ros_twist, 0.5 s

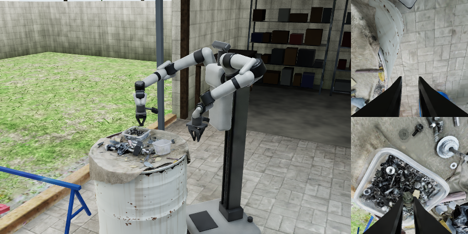R 492 -97 103, -1 -4 -100, 22 98 -4, 13. L 277 294 131, 0 1 -100, -59 81 1, 21. Camera 896 1711 823, -31 -89 -34, -94 33 0

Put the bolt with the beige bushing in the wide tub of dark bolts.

right_twist: {linear: {x: 0.004, y: -0.009, z: -0.103}, angular: {x: 0.00, y: 0.00, z: 0.02}}
right_gripper: {position: 0.000}
left_twist: {linear: {x: 0.000, y: 0.000, z: 0.000}, angular: {x: 0.00, y: 0.00, z: 0.00}}
left_gripper: {position: 0.021}
